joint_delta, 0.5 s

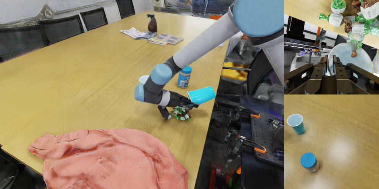R joints -176 -45 95 -73 -128 -23, 413 13 97, -68 -66 -31, 72 -67 -15, 11. Camera 258 705 628, 45 -67 -59, -81 -58 4

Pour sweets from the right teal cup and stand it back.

R473548439627460565490
